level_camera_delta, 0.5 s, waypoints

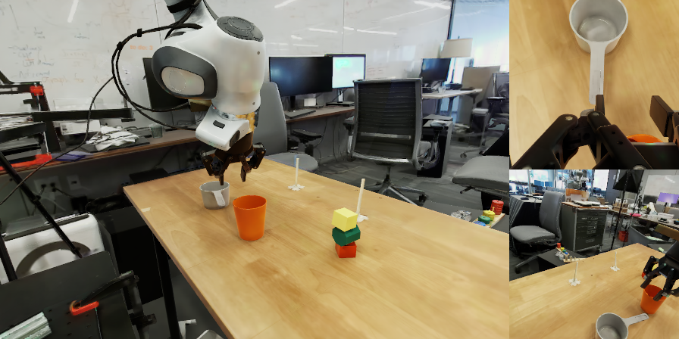R -64 214 622, -14 85 51, 95 -2 30, 50. Camera 337, -2 30 95, 100 5 0

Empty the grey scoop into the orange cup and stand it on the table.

R518485418491501501499
